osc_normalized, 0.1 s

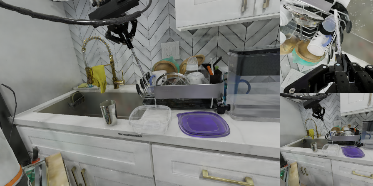R 495 13 562, 53 23 -81, -74 59 -32, 9. Camera 184 -480 557, 53 78 -33, 80 -59 -11

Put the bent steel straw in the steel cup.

[-0.063, 0.028, -0.018, -0.011, 0.013, 0.059, 1.00]
